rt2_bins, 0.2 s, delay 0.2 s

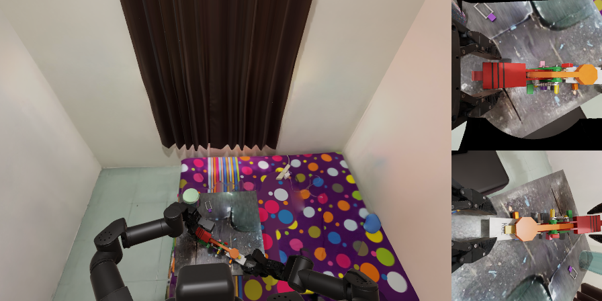R 298 -179 39, 32 59 -74, 87 -49 -1, 43. L 424 65 101, -5 -17 -98, -89 45 -3, 62. Camera -40 -46 1335, 65 -2 -76, 0 -100 2

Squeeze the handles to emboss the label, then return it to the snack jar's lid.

0 128 127 126 137 125 131 255 128 128 128 128 128 128 108
